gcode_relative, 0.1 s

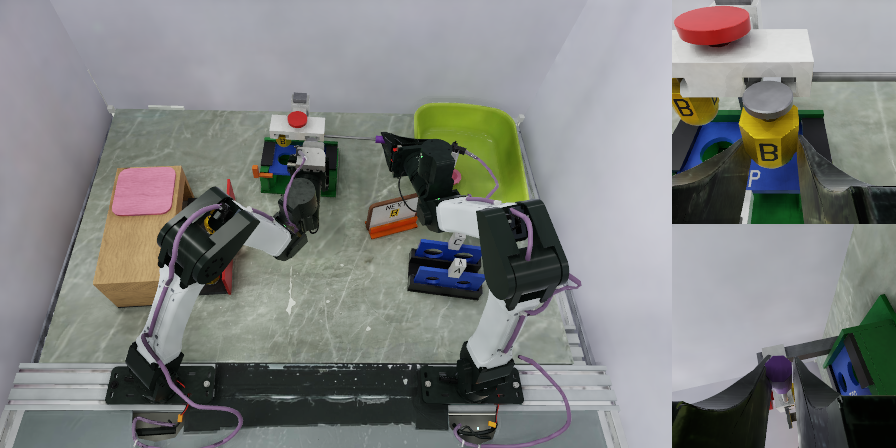R 500 -149 180, 96 20 -21, -22 1 -98, 16. L 483 22 137, 99 -5 9, -5 -100 0, 35. Camera -178 0 946, 51 -3 -86, -1 -100 4

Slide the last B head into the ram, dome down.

T1 G91 G1 X0.0 Y0.0 Z0.0 A0.0 B0.0 C0.0 S9.1
T2 G91 G1 X0.0 Y0.0 Z0.0 A0.0 B0.0 C0.0 S0.0
